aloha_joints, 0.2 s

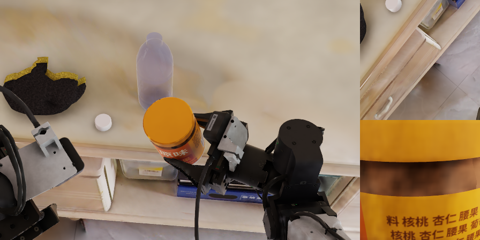R joints 5 88 40 36 -58 -22, 366 -46 99, 45 89 -12, 89 -42 20, 73. L joints -12 66 83 -72 5 45, 260 152 183, 54 -19 -82, -75 -56 -36, 81. Camera 13 -14 751, 51 -4 -86, -1 -100 4
[-0.205, 1.157, 1.445, -1.255, 0.079, 0.794, 0.83, 0.083, 1.542, 0.700, 0.626, -1.009, -0.387, 0.75]

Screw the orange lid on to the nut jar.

[-0.157, 1.127, 1.403, -1.242, 0.005, 0.589, 0.82, 0.076, 1.626, 0.649, 0.893, -0.569, -0.120, 0.34]
